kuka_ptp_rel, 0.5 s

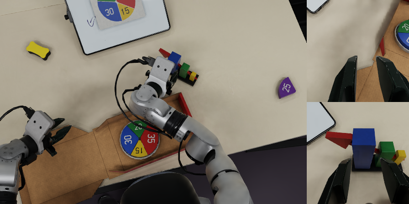R joints -60 -12 40 34 70 4 -87, 410 -136 77, 62 -62 -48, -70 -72 2, 38. L joints -45 80 -43 5 -60 15 -47, 317 178 120, 43 -70 -57, -85 -53 2, 23. Camera 63 10 929, 29 -8 -95, -27 -96 0

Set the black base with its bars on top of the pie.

R: PTP_REL {A1 7.61, A2 -28.40, A3 -9.33, A4 -29.91, A5 20.83, A6 31.04, A7 17.28}
R: GRIP(46.5)
L: GRIP(23.5)
